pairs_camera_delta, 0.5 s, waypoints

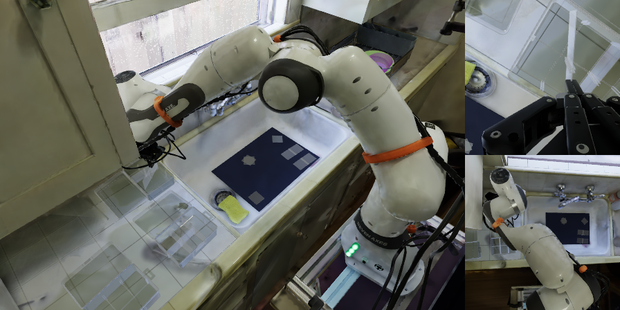R -284 30 1035, 2 69 72, -98 -13 16, 1. Camera 868, 0 -69 -73

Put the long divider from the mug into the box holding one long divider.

position x=+5 y=+3 z=+5 rotation rx=+0.3 ry=+6.3 rz=+4.7 grip=-1
